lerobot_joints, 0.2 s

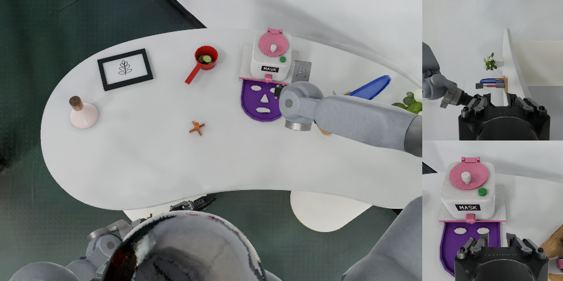R joints 23 51 -92 93 132 -3 48, 616 -218 75, 58 -7 -81, -12 -99 1, 33. L joints 95 -57 -6 -98 88 -24 -32, 291 -11 66, 49 -87 0, 0 0 -100, 31. Camera 2 -20 1143, 39 2 -92, 4 -100 0
{"right_j1.pos": 23.2, "right_j2.pos": 51.4, "right_j3.pos": -92.2, "right_j4.pos": 93.0, "right_j5.pos": 132.1, "right_j6.pos": -2.9, "right_j7.pos": 47.6, "right_grip.pos": 32, "left_j1.pos": 95.3, "left_j2.pos": -57.1, "left_j3.pos": -6.1, "left_j4.pos": -98.5, "left_j5.pos": 88.0, "left_j6.pos": -24.0, "left_j7.pos": -32.2, "left_grip.pos": 31}

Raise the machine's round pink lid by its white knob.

{"right_j1.pos": 20.1, "right_j2.pos": 50.6, "right_j3.pos": -91.1, "right_j4.pos": 98.5, "right_j5.pos": 122.6, "right_j6.pos": 6.3, "right_j7.pos": 52.3, "right_grip.pos": 33, "left_j1.pos": 95.3, "left_j2.pos": -57.1, "left_j3.pos": -6.1, "left_j4.pos": -98.5, "left_j5.pos": 88.0, "left_j6.pos": -24.0, "left_j7.pos": -32.2, "left_grip.pos": 32}
